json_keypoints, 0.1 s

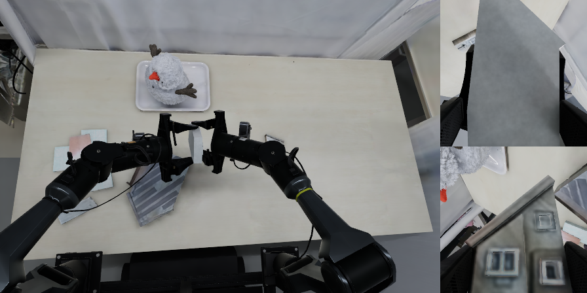R 354 -28 209, 37 73 -58, -84 -1 -55, 71. L 325 -10 249, 31 -83 -46, 84 1 54, 79. Camera 154 -1 871, 25 -13 -96, -1 -99 13
{"right": {"points": [309.5, -115.6, 278.8, 391.9, -27.9, 234.2, 315.8, -29.0, 184.4]}, "left": {"points": [287.6, 89.8, 304.2, 366.3, -9.2, 275.1, 282.7, -10.5, 222.0]}}

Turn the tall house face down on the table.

{"right": {"points": [309.7, -115.8, 278.8, 374.7, -28.2, 222.9, 333.2, -28.9, 195.7]}, "left": {"points": [287.8, 90.0, 304.2, 349.4, -9.4, 264.5, 300.2, -10.2, 233.1]}}
